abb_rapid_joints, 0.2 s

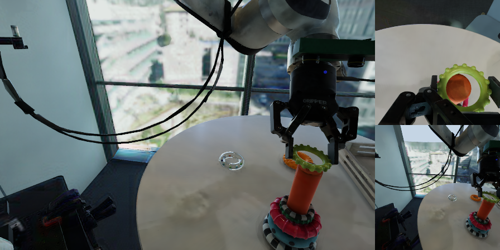R joints -14 39 -6 -75 -30 89 -52, 551 -337 213, -52 -41 -75, -64 77 2, 66. Camera 204 -434 436, 54 70 -47, 79 -62 -1
MoveAbsJ [-14.1,39.5,-5.7,-74.7,-30.1,89.1,-52.0], vmax, fine, tool0;
g_MoveTo 66.2;

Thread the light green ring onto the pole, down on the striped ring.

MoveAbsJ [-13.9,38.4,-6.0,-76.7,-31.7,90.8,-51.6], vmax, fine, tool0;
g_MoveTo 26.0;
